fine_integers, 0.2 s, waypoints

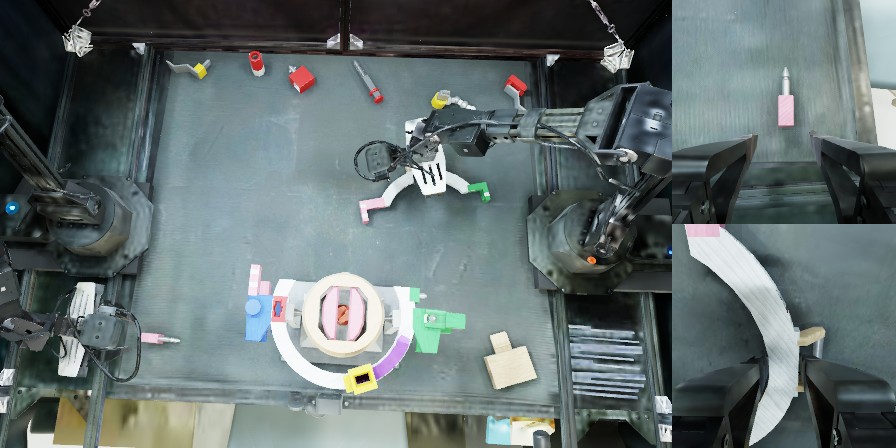R 134 -165 20, 0 0 -100, 98 21 0, 22. L -208 372 60, -3 -49 -87, -100 5 0, 43. Camera -254 -10 1008, 27 1 -96, 4 -100 0
13383,-16478,2038,-19746,-24419,21,2166,-20764,37194,6050,18747,-19736,4915,4297

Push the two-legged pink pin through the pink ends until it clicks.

13379,-16474,2044,-19746,-24418,21,0,-20788,36808,5272,18746,-19769,4937,4372
